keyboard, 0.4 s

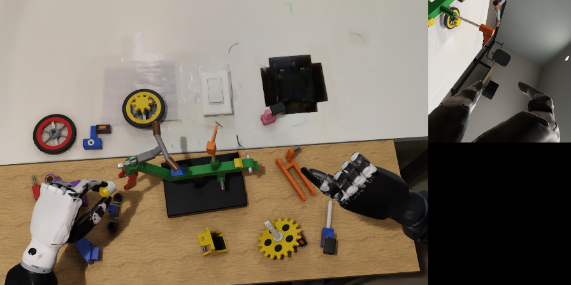R 148 790 250, -81 22 55, -41 -87 -26, 42, tips 16 83 171, 14 139 190, 6 91 124, -8 97 116, -31 110 118. L -189 907 251, 74 37 56, -10 -76 64, 21, tips -11 98 162, -12 144 169, -3 110 116, 11 112 111, 35 114 109. Camera 1118, 0 94 35, 100 0 0

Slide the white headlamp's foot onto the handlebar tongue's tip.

R> a13 f12 s20 i10 q2 l4 z8 index 0 1 0 L> d39 r19 s20 i11 e2 x21
